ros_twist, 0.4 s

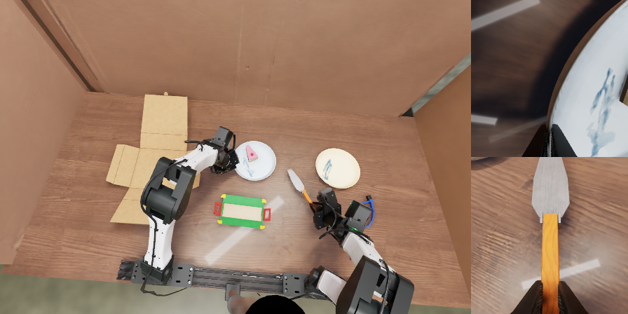R 272 -263 55, 63 36 -68, 44 -89 -6, 11. L 418 47 23, 17 -39 -90, 36 -83 43, 4. Camera 17 28 932, 44 2 -90, 8 -100 2

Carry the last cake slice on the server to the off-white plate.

right_twist: {linear: {x: 0.003, y: 0.143, z: 0.079}, angular: {x: -0.14, y: 0.30, z: 0.01}}
right_gripper: {position: 0.000}
left_twist: {linear: {x: 0.000, y: 0.000, z: 0.000}, angular: {x: 0.00, y: 0.00, z: 0.00}}
left_gripper: {position: 0.000}
